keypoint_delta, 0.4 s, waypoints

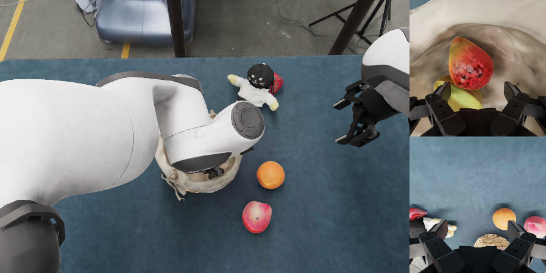R 310 654 325, -34 94 4, -13 0 -99, 85. L -25 774 291, -28 95 16, 37 26 -89, 78. Camera 857, -1 91 41, 100 1 0

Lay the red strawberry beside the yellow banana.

R500500500 L504519515515503501503500505
